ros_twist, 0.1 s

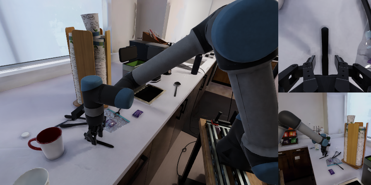R 622 160 30, -1 0 -100, 0 -100 0, 42. Camera 339 538 536, 23 -84 -48, -95 -30 8

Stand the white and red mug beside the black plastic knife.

twist: {linear: {x: 0.116, y: 0.119, z: 0.218}, angular: {x: 0.14, y: -0.01, z: -0.06}}
gripper: {position: 0.042}
